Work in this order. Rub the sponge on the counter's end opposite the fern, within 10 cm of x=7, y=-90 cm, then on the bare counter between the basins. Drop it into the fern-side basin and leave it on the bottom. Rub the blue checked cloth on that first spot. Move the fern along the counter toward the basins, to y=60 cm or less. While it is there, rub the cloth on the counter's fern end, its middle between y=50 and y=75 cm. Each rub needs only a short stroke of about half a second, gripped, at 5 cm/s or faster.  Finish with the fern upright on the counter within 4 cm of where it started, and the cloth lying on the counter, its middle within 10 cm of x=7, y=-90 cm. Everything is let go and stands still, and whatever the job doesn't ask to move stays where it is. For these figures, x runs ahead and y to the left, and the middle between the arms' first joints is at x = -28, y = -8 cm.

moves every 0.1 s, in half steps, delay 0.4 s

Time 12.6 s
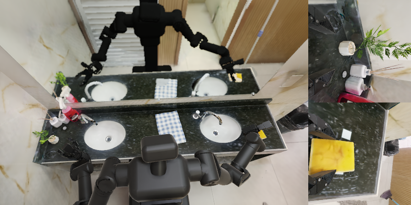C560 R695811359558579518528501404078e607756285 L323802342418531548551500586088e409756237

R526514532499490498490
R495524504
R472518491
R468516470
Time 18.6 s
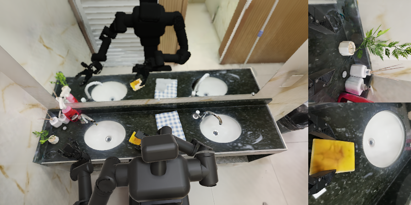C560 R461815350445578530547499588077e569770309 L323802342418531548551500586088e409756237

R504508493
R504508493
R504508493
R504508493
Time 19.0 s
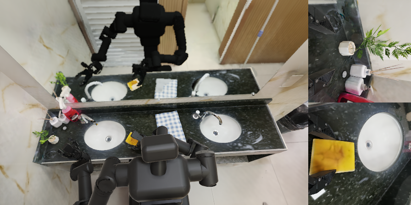C560 R456815350445578530547499588077e564770311 L323802342418531548551500586088e409756237

R504508493
R486488494
R467468495
R425446506500496508490
R392434522505492517490e442470559
R373458544512484528490e476454582
R368488556517476535490
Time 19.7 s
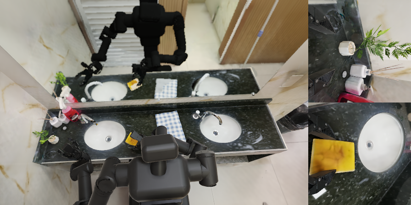C560 R455814349447579529546499589077e562769312 L323802342418531548551500586088e409756237

R382510558518474534490
R385514555516474533490
R410512541512482526490
R432508533510488518490
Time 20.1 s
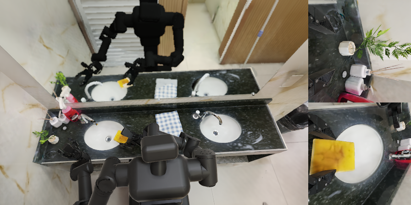C560 R432805353432568525538503592077e553765321 L323802342418531548551500586088e409756237

R463502517505494509531
R489496512505498503531
R497490503502500501525
R497492503501500502511
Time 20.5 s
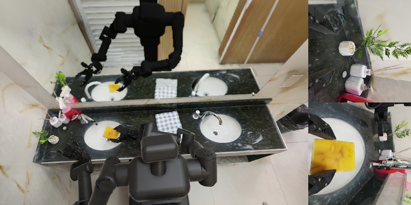C560 R411808362415550519522501598077e547760327 L323802342418531548551500586088e409756237

R497490503
R497490503
R499494502
R499494502
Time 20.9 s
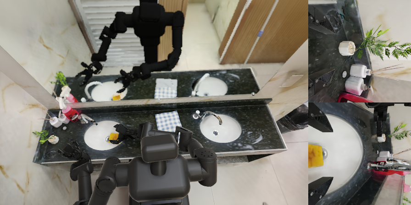C560 R408809363414548518520500598107e544758329 L323802342418531548551500586088e409756237

R499496502
hold
hold
hold
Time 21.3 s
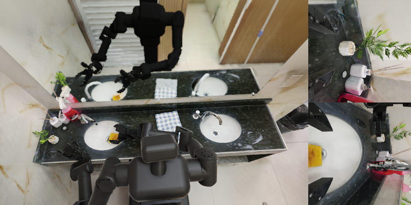C560 R408808363414547518520500598108e544758329 L323802342418531548551500586088e409756237

hold
R525488499499502496500
R547476496497504490500
R582456501497506484500
R604440498497508482500
R623438499494516481500
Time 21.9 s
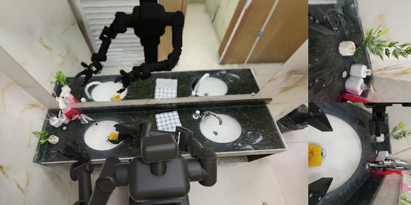C560 R409808363414548518521500598108e546758330 L323802342418531548551500586088e409756237

R632446494491524478500
R638464488487532479500
R637478484484540482500
R640492481482544480500e522550433
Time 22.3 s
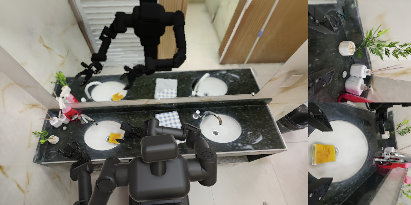C560 R427800363422559521527501596108e558756332 L323802342418531548551500586088e409756237

R640494481481544478500
R641494483481546478500
R645496482481548478500
R644506478482546480500e632424532
